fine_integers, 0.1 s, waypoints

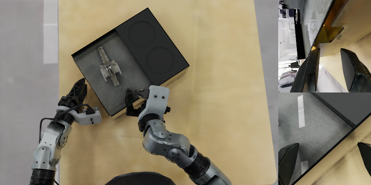R 294 -21 57, 77 10 -63, -18 -92 -36, 78. L 342 145 40, 83 -42 -37, -38 5 -92, 28. Camera 149 5 859, 19 -2 -98, -10 -99 0
29449,-2089,5739,-25832,4661,-11948,7802,34207,14517,3977,-12889,18251,-13437,2756

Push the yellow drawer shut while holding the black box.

29030,-2245,4939,-26070,4670,-11631,7786,34269,15113,4777,-14608,17188,-12309,2812
